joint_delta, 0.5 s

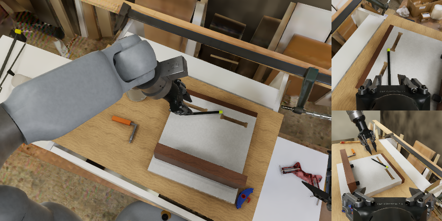R joints -55 -29 30 99 87 -21 -70, 400 -264 575, 31 76 -57, 92 -38 0, 102. L joints 80 76 -42 -103 -121 25 45, 458 68 477, 24 -44 -87, -88 -47 0, 39. Camera 167 18 1161, 34 15 -93, 42 -91 0

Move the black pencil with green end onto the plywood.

L507493495493502500487499
